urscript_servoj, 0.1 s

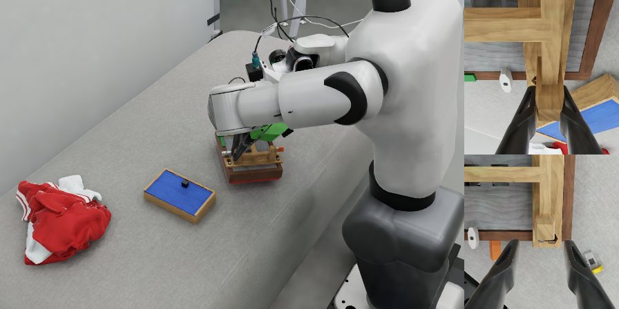R joints -35 -34 52 -21 34 -15 75, 256 -71 98, 37 22 -90, 68 -73 9, 29. L joints -77 17 -107 3 -30 -42 62, 255 53 59, 27 12 -95, -67 73 -10, 14. Camera -232 934 895, 38 -67 -64, -87 -50 1
servoj([-0.6136, -0.5899, 0.9020, -0.3741, 0.5864, -0.2645, 1.3069]) # right
rq_move(76) # right
servoj([-1.3407, 0.3015, -1.8655, 0.0536, -0.5309, -0.7405, 1.0809]) # left
rq_move(169) # left

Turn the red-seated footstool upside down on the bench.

servoj([-0.6141, -0.5899, 0.9028, -0.3737, 0.5855, -0.2652, 1.3064]) # right
rq_move(70) # right
servoj([-1.3380, 0.3001, -1.8662, 0.0638, -0.5257, -0.7449, 1.0738]) # left
rq_move(255) # left
